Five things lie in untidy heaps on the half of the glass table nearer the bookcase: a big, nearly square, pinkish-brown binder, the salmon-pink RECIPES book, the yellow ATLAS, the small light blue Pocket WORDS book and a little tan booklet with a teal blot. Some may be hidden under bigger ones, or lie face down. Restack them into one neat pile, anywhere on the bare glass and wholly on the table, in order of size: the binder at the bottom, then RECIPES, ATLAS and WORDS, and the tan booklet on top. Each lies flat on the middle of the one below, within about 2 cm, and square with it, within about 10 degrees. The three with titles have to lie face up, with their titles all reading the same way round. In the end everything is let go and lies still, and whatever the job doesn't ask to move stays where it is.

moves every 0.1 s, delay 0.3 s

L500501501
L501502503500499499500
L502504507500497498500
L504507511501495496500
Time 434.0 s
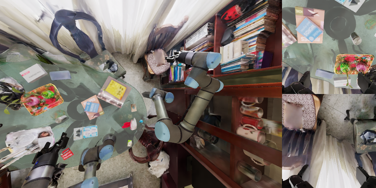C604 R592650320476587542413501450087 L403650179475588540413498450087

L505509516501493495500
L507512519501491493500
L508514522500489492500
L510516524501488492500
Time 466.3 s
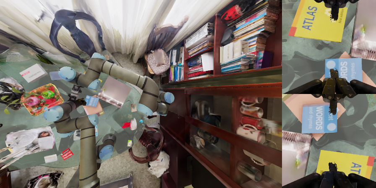C604 R424712258495598483406501534000 L414713229506599516594500467000

R501508491499499501500 L501509488501499500500
R501508491 L501510488
R501508490499499501500 L501510488502499500500
R500508490499499501500 L501510488
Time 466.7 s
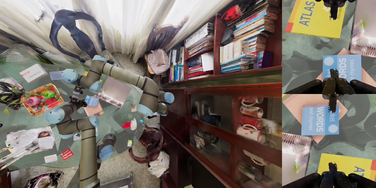C604 R425717255494598482406501533000 L415716225506598517594500467000

R500505493 L500507491
R500505494499499501500 L500507492501499500500
R501508493 L500507491
R501510491498499500500 L501510488501498499500
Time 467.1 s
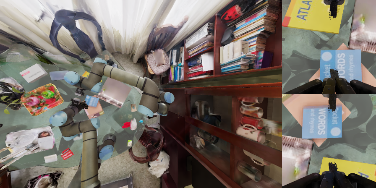C604 R425720252494598481405500532000 L415720221506598519595500468000

R501508490 L501509488
R501509491499499501500 L501510488502499499500
R501512490 L501510488
R501510491499499501500 L501510488502499500500
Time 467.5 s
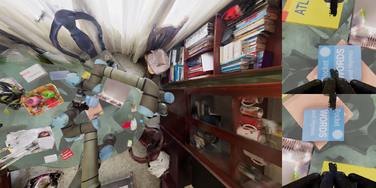C604 R425723249494598480405501531000 L415723217507598520595500469000

R500508491 L501510489
R501506493 L500506492
R500506493499499500500 L500506492
R501507494 L500506492501499500500
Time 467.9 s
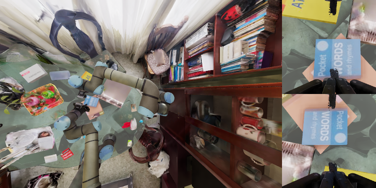C604 R426728246494598479405500530000 L416727213507597521595500470000

R500508493 L501508491
R501508494499500501500 L500506492
R501507494 L500505493
R501506495 L500505494501499500500
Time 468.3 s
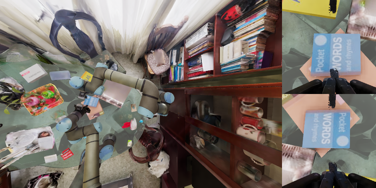C604 R426730244494597478404500529000 L416730210507597522596500470000

R500502496499499500500 L501505495
R500503496 L501504495
R500503496 L500503496
R500504497 L500503496
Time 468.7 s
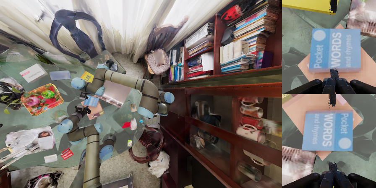C604 R426733242493597477404500529000 L416733207507597523596500471000

R500504496 L500502496501499499500
R501504497 L501503496
R501503497 L500502497
R501503498 L500502498
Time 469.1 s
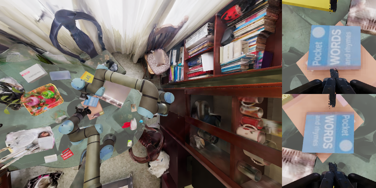C604 R426734241494597476404500528000 L416734206507597523596500472000

R500502498 L500502498
R500502498 L500502498
R500503498 L500502498
R500503498499500501500 L500501498
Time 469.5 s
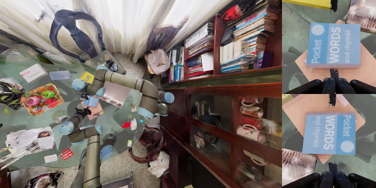C604 R426735240494597476404500528000 L416735204507597524596500472000

R500503498 L500501498
R501502498 L500501498
R500499499 L500501498
R500500499 L500502498
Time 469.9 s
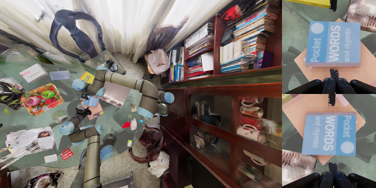C604 R426736239493597476404500528000 L416736204507597524596500472000

R500499499 L500501498
R500500498 L500501498
R501501498 L501501498501500500500
hold
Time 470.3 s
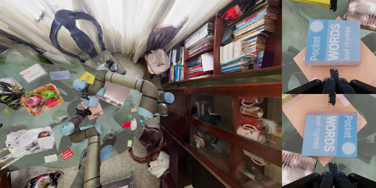C604 R426737239493597475404500528000 L416736203507597524596500472000

hold
R499498499
R499498499
R500498500
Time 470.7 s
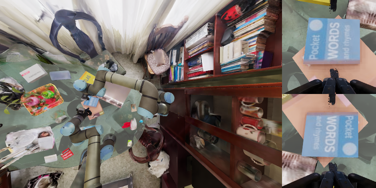C604 R426737238493597475404500528000 L416737202507597525596500472000

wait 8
R500503499 L500504501
R500506499 L500507501
R501508498 L500509501
R501509498 L501508500
R501510498 L501508500
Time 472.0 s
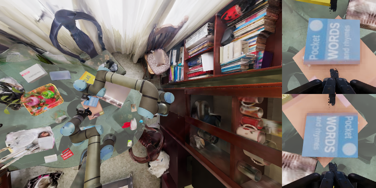C604 R426737238493597475404500528000 L416737203507597525596500472000

R501509498 L501507500
R501509498 L501507500
R501507498 L501505500
R500506497 L501504501
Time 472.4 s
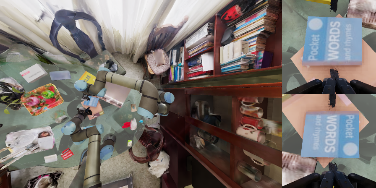C604 R426739238492597475404499528000 L416740203507597525596500472000

R500505496 L501503501
R500506496 L501503502
R500505496 L501503503
R500505497 L501503503
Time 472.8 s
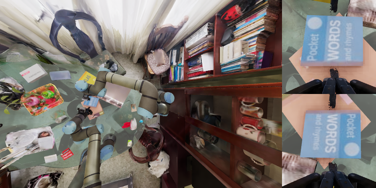C604 R427741237492597475404499528000 L417741203507597525596500472000

R500504497 L500502502
R499504497 L500501502
R499503497 L500500502
R499503496 L501500503
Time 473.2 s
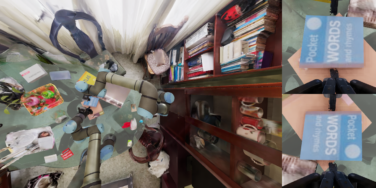C604 R426741237492597475404499528000 L417742204507597525596500472000

R500502496 L501500503
R499503496 L501501503
R499503497 L500501503
R499503497 L501501503
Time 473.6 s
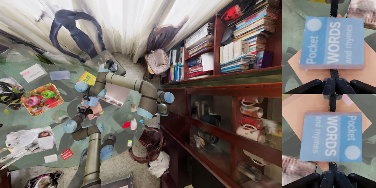C604 R426742236492597475404500528000 L417742204507597525596500472000

R500502496 L501500503
R499502496 L501500503
R499502496 L501500503
R499502496 L501500503
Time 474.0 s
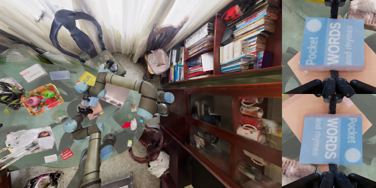C604 R426742235492597475404500528000 L417742205507597525596500473000

R501504496 L501499502
R501504496 L501499502
R501504496 L501499502
R501503496 L500499502
